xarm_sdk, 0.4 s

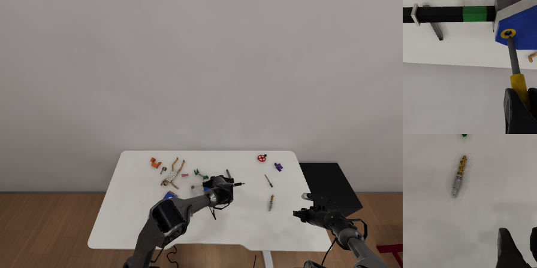R 221 -357 184, 41 0 -91, -16 -98 -8, 23. L 382 22 200, 65 11 -75, -15 99 2, 12. Camera -49 76 1019, 67 2 -75, 1 -100 -2
right.set_servo_cartesian([220.7, -357.2, 184.4, -175.1, -24.0, -11.3])
right.set_gripper_position(193)
left.set_servo_cartesian([381.9, 21.5, 199.6, 178.6, 41.2, -172.0])
left.set_gripper_position(104)

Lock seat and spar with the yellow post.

right.set_servo_cartesian([220.8, -357.1, 184.4, -175.1, -24.0, -11.4])
right.set_gripper_position(201)
left.set_servo_cartesian([381.8, 21.1, 194.2, 178.7, 41.2, -172.2])
left.set_gripper_position(0)
